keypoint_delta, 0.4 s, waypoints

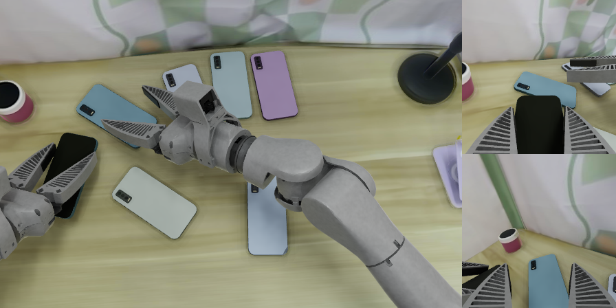R -160 692 314, -80 39 46, 58 27 77, 90. L -258 712 230, 31 55 78, 95 -17 -26, 71. Camera 773, 3 95 32, 100 -3 0

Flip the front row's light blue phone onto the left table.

R475505511512546485512508505 L498514496463525501497496494
